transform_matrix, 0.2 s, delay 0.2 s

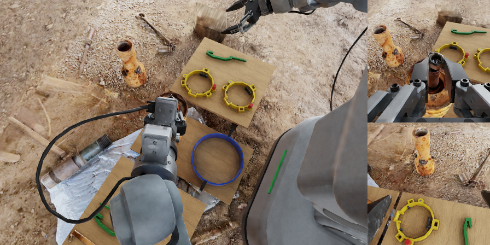R 415 -329 395, 77 22 -60, 27 -96 -1, 101. L 405 37 444, 36 -78 -50, -92 -39 -6, 17. Camera 255 238 917, 18 -32 -93, -87 -49 0
right matrix: 0.577 0.272 0.770 0.415 0.154 -0.962 0.224 -0.329 0.802 -0.011 -0.597 0.395; gripper: 0.101
left matrix: 0.148 -0.920 0.362 0.405 -0.486 -0.386 -0.784 0.037 0.861 -0.060 -0.504 0.444; gripper: 0.017

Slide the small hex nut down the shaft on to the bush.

left matrix: 0.146 -0.920 0.364 0.407 -0.487 -0.387 -0.783 0.034 0.861 -0.063 -0.505 0.444; gripper: 0.000
